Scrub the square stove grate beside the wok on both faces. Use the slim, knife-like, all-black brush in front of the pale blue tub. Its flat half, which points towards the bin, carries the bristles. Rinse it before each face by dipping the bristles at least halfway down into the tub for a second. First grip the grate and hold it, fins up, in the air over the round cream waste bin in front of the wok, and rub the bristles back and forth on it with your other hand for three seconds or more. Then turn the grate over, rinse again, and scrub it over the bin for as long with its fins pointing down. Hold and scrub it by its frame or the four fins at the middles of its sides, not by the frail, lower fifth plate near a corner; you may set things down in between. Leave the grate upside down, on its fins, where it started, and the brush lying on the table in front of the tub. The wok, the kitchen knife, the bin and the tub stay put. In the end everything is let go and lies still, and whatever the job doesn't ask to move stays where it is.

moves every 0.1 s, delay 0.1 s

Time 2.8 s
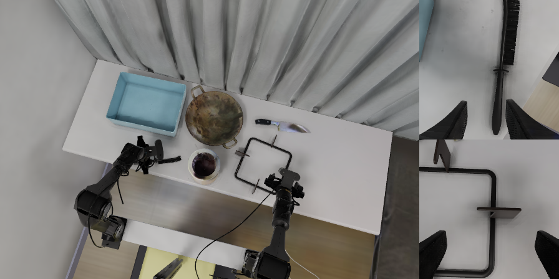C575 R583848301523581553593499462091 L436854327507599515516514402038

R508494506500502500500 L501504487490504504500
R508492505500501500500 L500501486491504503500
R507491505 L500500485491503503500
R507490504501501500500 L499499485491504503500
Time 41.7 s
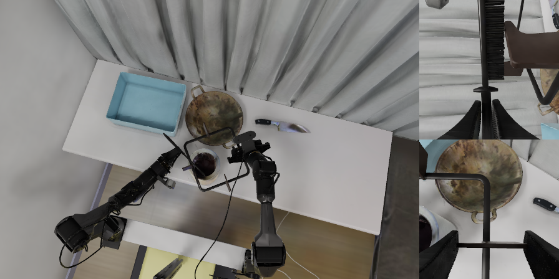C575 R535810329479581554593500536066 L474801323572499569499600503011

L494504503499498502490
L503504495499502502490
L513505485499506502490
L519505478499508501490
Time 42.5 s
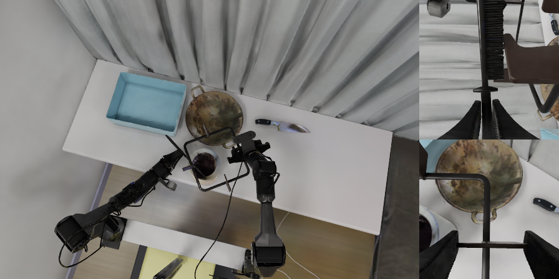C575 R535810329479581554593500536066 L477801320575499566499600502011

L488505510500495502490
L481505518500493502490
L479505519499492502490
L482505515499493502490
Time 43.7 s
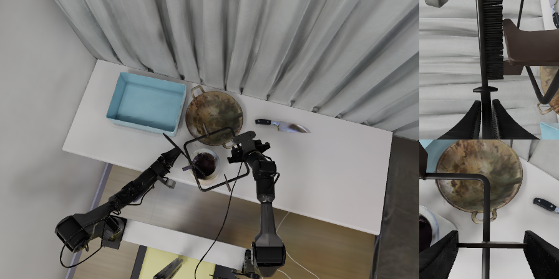C575 R535810329479581554593500536066 L475801322574499568499600503011

L508505489499504502490
L508505489499504502490
L507506490499504502490
L505506492500503502490
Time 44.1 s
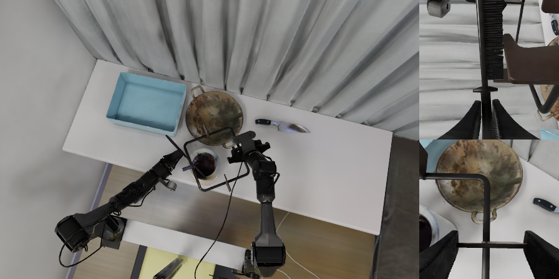C575 R535810329479581554593500536066 L477801320575499566499600503011

L504505493500502502490
L503505494
L502506495
L501505496
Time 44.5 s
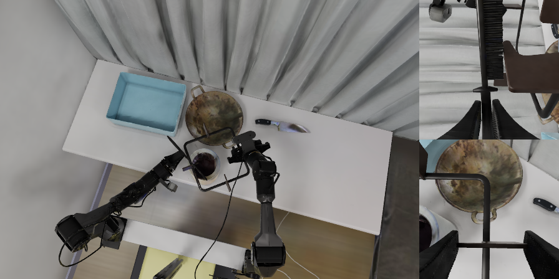C575 R535810329479581554593500536066 L478801319576499565499600503011

L501506496
L501505497
L501505497
L500505498
L500504499
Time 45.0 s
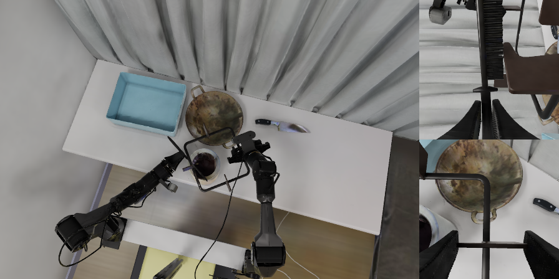C575 R535810329479581554593499537066 L478802318577499564499600503011

L500504499
L500503499
L500503500
L500503500
L500502500
L500502500
L500502500
L500502500
L500502500
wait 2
L500489500
L499476499
R507500498500503501490 L490472510500496500490
R516500495501504500490 L481470521501492498490
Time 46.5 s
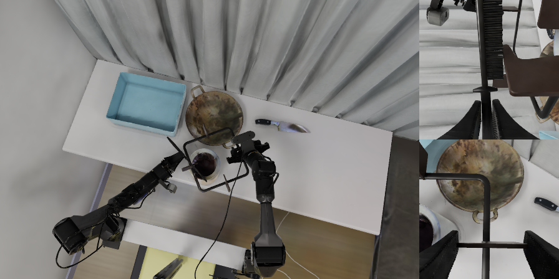C575 R534811328479582554593501536066 L478801318576503564495600501011

R520500494501504498490 L477470526502490496490
R532502490500507496490 L471474530502488495490
R540503486500509496490 L467476531503487495490
R545505484499510495490 L466477531503487494490
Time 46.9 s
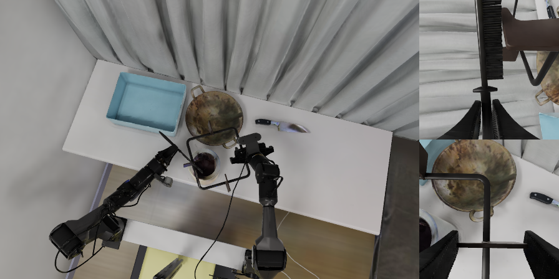C575 R539809326481581556596505526066 L471798325570506572493600499011

R548505483499511495490 L465478530504487495490
R548505483499511495490 L463477529504487495490
R547506484499511494490 L463476527505487495490
R548508483498511494490 L463475527505487494490
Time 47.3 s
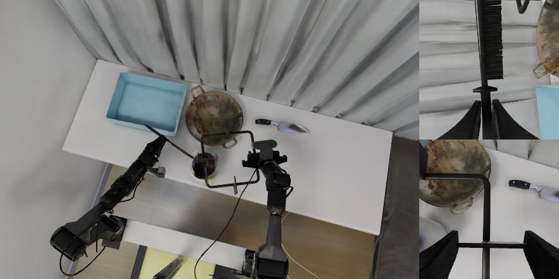C575 R552808321489580559599506510066 L459798334558508581491600497011

R548511482497511493490 L463472528505486493490
R547512481496510493490 L464470528505487494490
R547513481496510493490 L466472531504487495490
R548513481496511493490 L466476535502487496490
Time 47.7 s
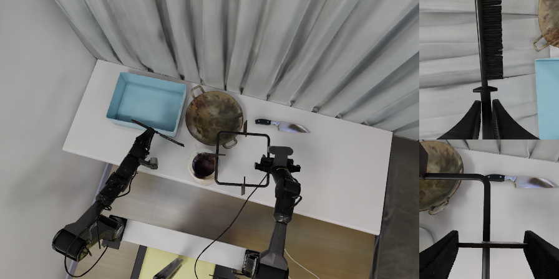C575 R566808315500580560599507491066 L446797342545510589490599494011

R546513482495510493490 L469479535501488497490
R545516482495510493490 L471482538499488497490
R545518481495510493490 L473483540498489498490
R544520481495510494490 L475483541498489498490
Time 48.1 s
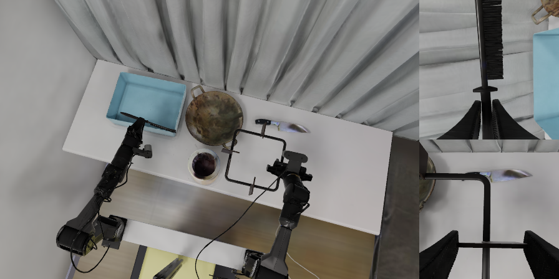C575 R577808310508581559597507476066 L438798351535517592488598487011

R542525481494510494490 L478486542497491498490
R540529481494511493490 L481488543495492499490
R537532482494510493490 L483489543495492499490
R532538482494510493490 L487491542494494499490
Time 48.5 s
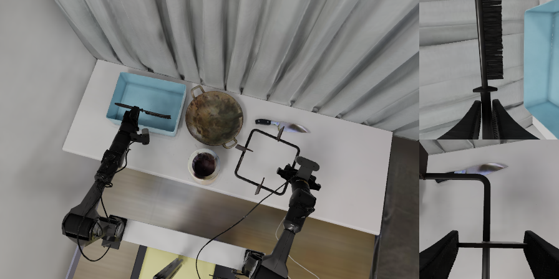C575 R588813305518581555591508459066 L432802364525530592486595473011

R528542482494511493490 L490494542493495499490
R523542484494510493490 L491493539494495498490
R517544484494509493490 L493494537493496499490
R511546486494509493490 L494495536493497499490
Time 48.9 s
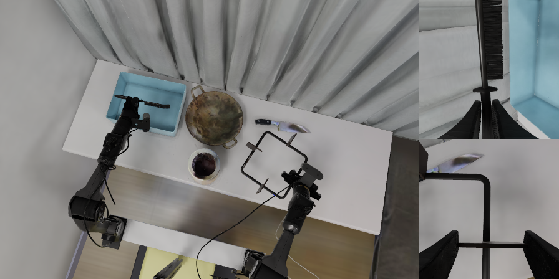C575 R594825298528583549580508441066 L430811377519547586482588456011

R507545488493507493490 L495494534494498499490
R503547490493507493490 L495495532494498498490
R501549490493506493490 L494497530493498498490
R499548491493505493490 L494495528494497498490
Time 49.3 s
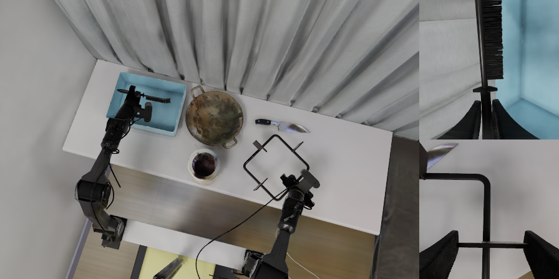C575 R594838294536584542566509425066 L429820386517562577480578441011

R499548493493502492490 L495496525493498498490
R500546496492499492490 L495495522494498498490
R500543497492496492490 L494493520495498498490
R501535497491493492490 L495486516498498497490
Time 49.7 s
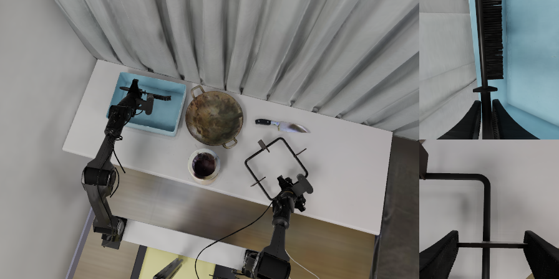C575 R592849293541583537555509417066 L429829392515573567478568431011

R502527496491490492490 L496482513500498497490
R503521495490489492490 L497480511501499497490
R504518493489489492490 L497478510501499497490
R505517491488489491490 L496476509502498497490
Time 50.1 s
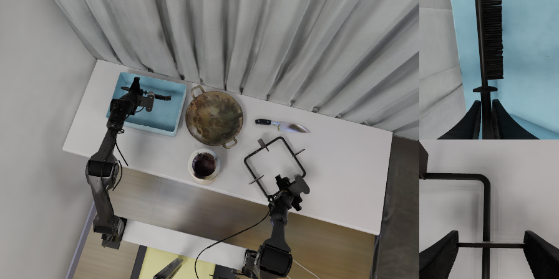C575 R591854294541582539553512416066 L428835395515579559476561424011

R506516489488489491490 L497474508503498497490
R507516489488489490490 L497473508504498496490
R507515489487489490490 L497472508504498496490
R507515489487489490490 L497472508504498496490
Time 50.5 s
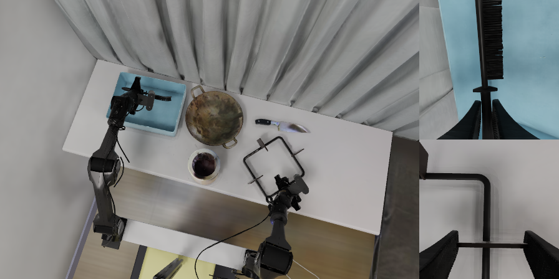C575 R591856295541582539554514417066 L428839396515582555476557421011

R508515488487489490490 L497471507504498497490
R508513488488490490490 L498467506505498497490
R508512488488490490490 L498465505506498496490
R508511488487490490490 L498463505507498496490
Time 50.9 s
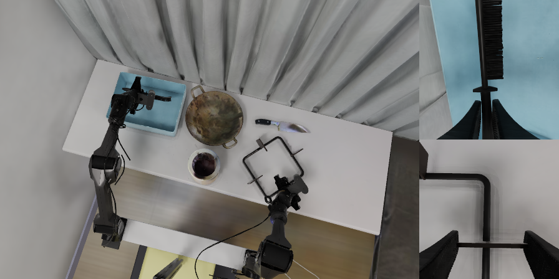C575 R591857295540582540554514417066 L428841396515584552475554419011

R509510487487490489490 L498463505508498496490
R509510487487490489490 L498463505508498496490
R509508488488491490490 L498463505507498496490
R507505492491493492490 L499466505507498497490
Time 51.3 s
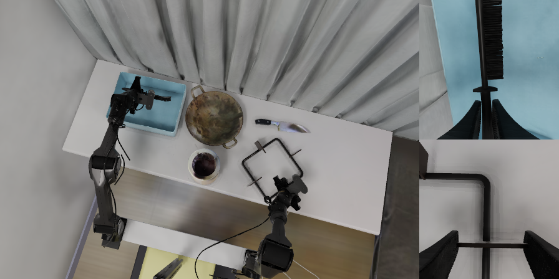C575 R591860293541583537559507419066 L427839397515583553477555420011

R505502495495495494490 L499473504505498498490
R503500498498498497490 L500485501503499499490
L500496500
hold
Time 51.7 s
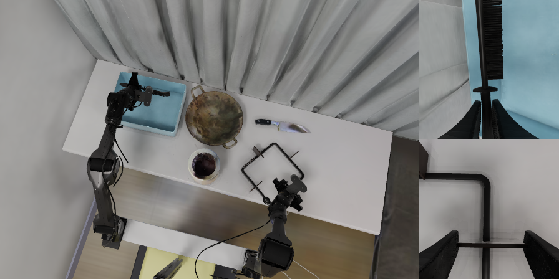C575 R592860292543583535563500422066 L427832398516580558478560423011

L500503500
L500503500
L500503500
L500503500
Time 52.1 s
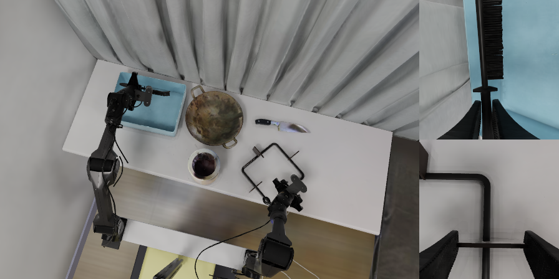C575 R592860292543583535563500422066 L427832398516580558479560423011

L500502500
L500502500
L500502500
L500502500
hold
R500499500500500500525
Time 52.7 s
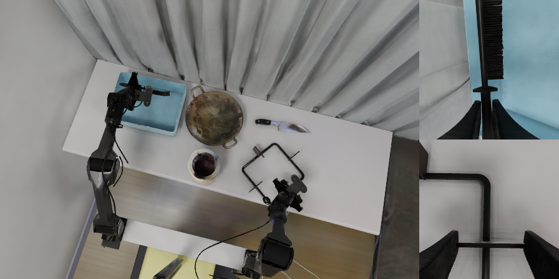C575 R592860292543583535562500422066 L427832398516580558479560423011

R500499500500500500525
R500500500500499500521
R499506496497498499500
R498507494496497499500
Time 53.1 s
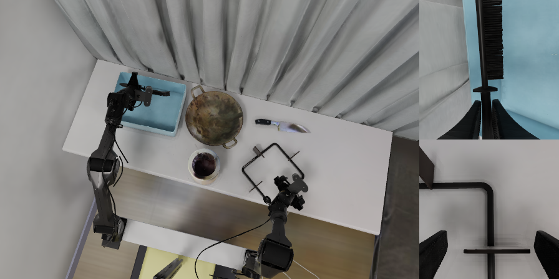C575 R593858294544582537560504420089 L427832398516580558479560423011

R498507494496497499500
R499507494496498500500
R499497495498502504500
R499487497499507509500
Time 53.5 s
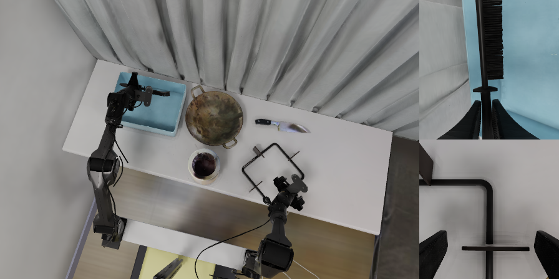C575 R592859293543583536563501422089 L427832398516580557479560423011

R499485499501513514500
R501485500503517517500
R500488501504517518500
R499489503504517518500
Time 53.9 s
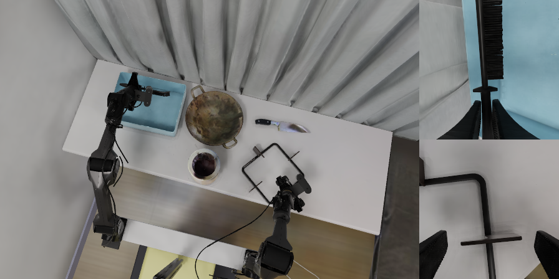C575 R592856291536589528550507413089 L427832398516580557479560423011

R499488506506517518500
R500487507506517518500
R501488507506517518500
R501489507506517517500
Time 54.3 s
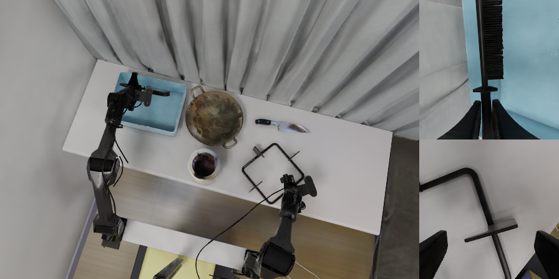C575 R591853290521595523527517405089 L427832398516580557479560423011

R501491507506517517460
R502491507506518517460
R502491506506518518460
R503490506506519518468
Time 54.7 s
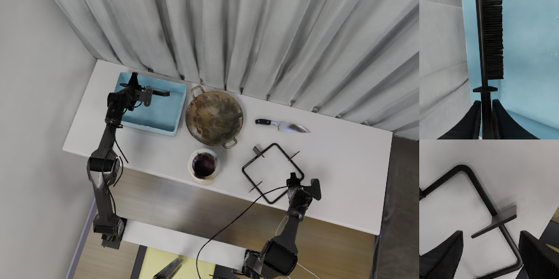C575 R590851290507597522505522403044 L427832398516580557479560423011

R503491505506519518480
R503492504506519518493
R504494503506519518500
R504495503506520518500
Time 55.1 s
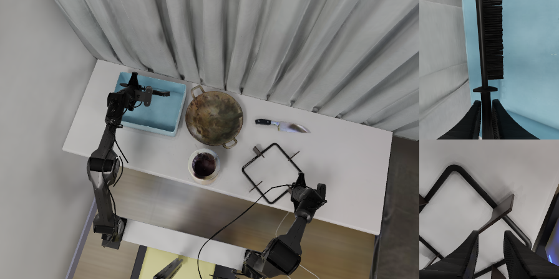C575 R590849290495597524485523404025 L427832398516580557479560423011

R504496503506520518500
R504497503505520519500
R503498503505520519500
R502498503505521520500
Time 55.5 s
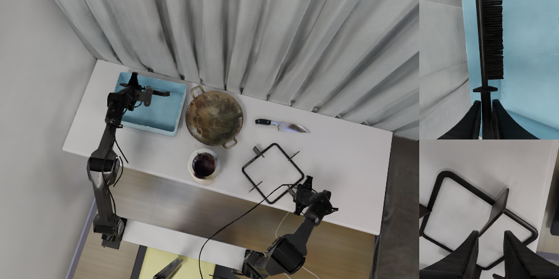C575 R592849288483594529463521409025 L427832398516580557479560423011

R502498503506521520500
R502498503506521520500
R502497503506521520500
R501497503506521521500
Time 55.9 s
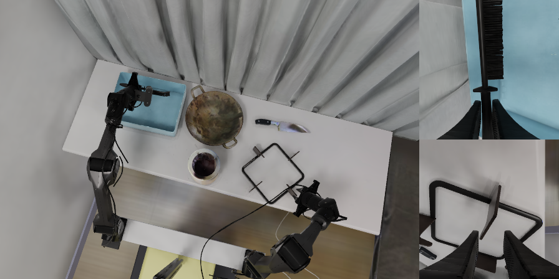C575 R593850287472589535443514419025 L427832398516580557479560423011

R500497503506521521500
R499497503505521522500
R497496504505515517500
R495495505504510512500
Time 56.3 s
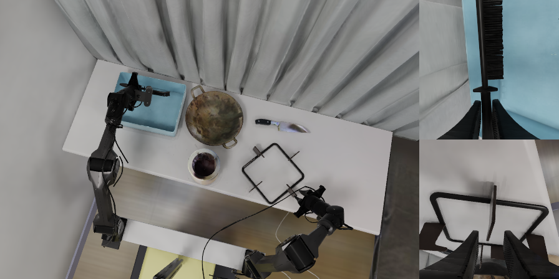C575 R595851286465583543427505432025 L427832398516580557479560423011

R494494506504506508500
R494493506504505506500
R494494506503504506500
R494494506503504506500
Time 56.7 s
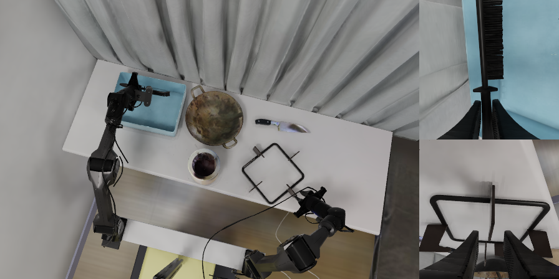C575 R595851286464582545425503434025 L427832398516580557479560423011

R496494505503503505500
R497496504502502503500
R498498502
hold
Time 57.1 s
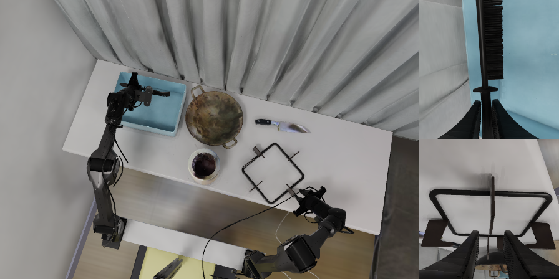C575 R594850288462579548423501437025 L427832398516580557479560423011

hold
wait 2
R497512504500501501500
R494521507
R494527508
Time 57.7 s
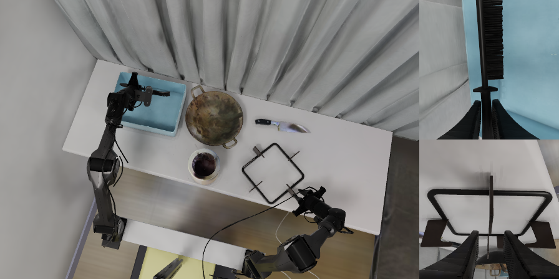C575 R594851288461578548422500438025 L427832398516580557479560423011

R497520507
R498517506
R499515506
R498516505
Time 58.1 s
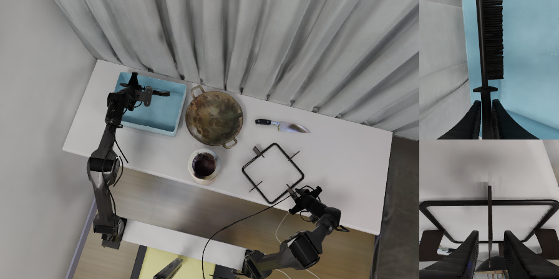C575 R592858290461578549421499439025 L427832398516580557479560423011

R498514505
R498512504
R499509503
R499509503
